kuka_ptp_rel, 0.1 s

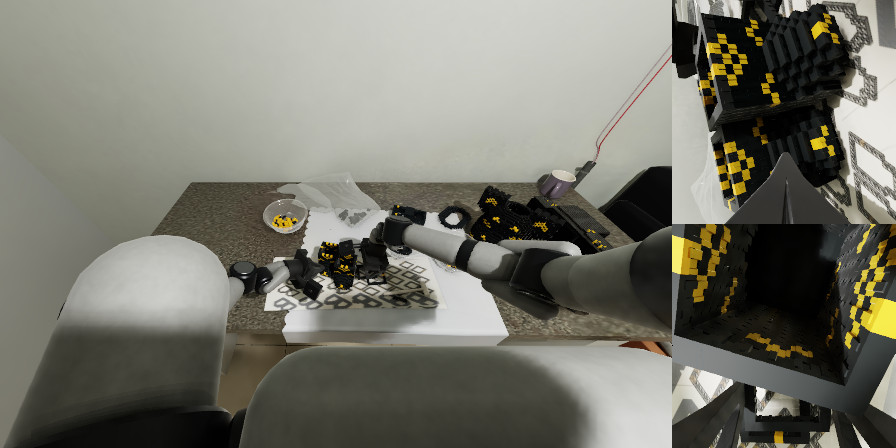R joints -31 18 -55 -77 -26 36 -64, 498 -37 33, -8 17 -98, 100 5 -7, 54. L joints -1 38 -20 -87 -69 -42 -8, 491 112 55, 44 -72 -54, -39 38 -84, 0. Torso joints 700. Base. Camera 66 61 676, 70 1 -71, 0 -100 -1

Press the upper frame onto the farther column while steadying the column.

R: PTP_REL {A1 -0.94, A2 1.57, A3 -0.38, A4 -3.52, A5 1.27, A6 3.09, A7 0.00}
R: GRIP(13.4)
